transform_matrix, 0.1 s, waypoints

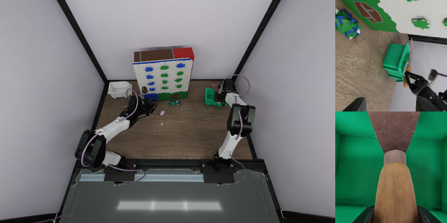R 478 -379 95, 54 -5 -84, -10 -100 0, 28. L 360 82 199, 65 -65 -39, 28 -27 92, 36. Camera -168 0 958, 52 1 -85, 0 -100 -1
right matrix: 0.833 -0.096 0.545 0.478 -0.080 -0.995 -0.054 -0.379 0.547 0.001 -0.837 0.095; gripper: 0.028
left matrix: 0.707 0.282 0.649 0.360 0.707 -0.273 -0.652 0.082 -0.007 0.920 -0.393 0.199; gripper: 0.036

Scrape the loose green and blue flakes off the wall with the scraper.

right matrix: 0.820 -0.099 0.564 0.445 -0.080 -0.995 -0.059 -0.358 0.567 0.003 -0.824 0.143; gripper: 0.000
left matrix: 0.707 0.281 0.649 0.360 0.707 -0.274 -0.652 0.082 -0.005 0.920 -0.392 0.200; gripper: 0.035
